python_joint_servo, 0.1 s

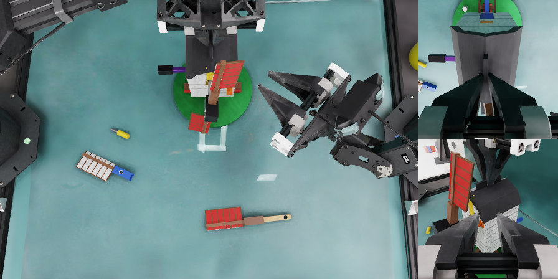R joints 18 -8 52 -109 61 136, 50 -94 233, 62 78 -9, 78 -62 -1, 20. L joints 16 26 -36 -1 99 -75, 125 -1 232, 0 0 -100, 2 -100 0, 5. Camera -165 -11 786, 22 2 -98, 1 -100 -2
right.servo_j([0.310, -0.147, 0.905, -1.897, 1.070, 2.371])
right.gripper.move(0.020)
left.servo_j([0.279, 0.454, -0.628, -0.023, 1.723, -1.313])
left.gripper.move(0.005)

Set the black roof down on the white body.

right.gripper.move(0.021)
left.servo_j([0.282, 0.450, -0.603, -0.019, 1.702, -1.311])
left.gripper.move(0.000)
